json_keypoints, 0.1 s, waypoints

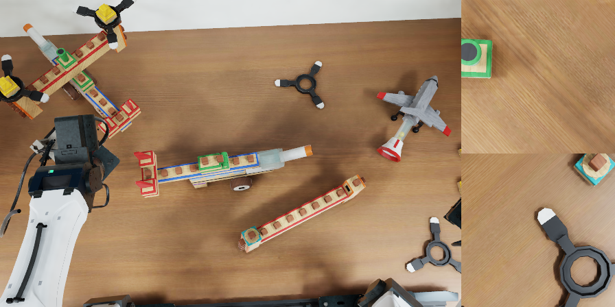R 152 -408 210, 30 -30 -91, -69 -72 0, 56. L 310 302 154, 43 25 -87, 73 -67 16, 55. Camera 30 27 893, 36 -1 -93, -5 -100 -1
{"right": {"points": [116.2, -372.7, 319.1, 178.7, -380.9, 210.2, 126.1, -435.3, 210.4]}, "left": {"points": [258.9, 271.8, 257.8, 337.0, 277.4, 159.5, 282.9, 327.3, 147.7]}}

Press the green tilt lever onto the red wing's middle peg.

{"right": {"points": [115.8, -371.3, 318.5, 178.4, -380.7, 209.7, 125.9, -435.6, 210.7]}, "left": {"points": [265.3, 310.8, 210.2, 332.8, 325.8, 105.1, 278.3, 378.1, 104.7]}}
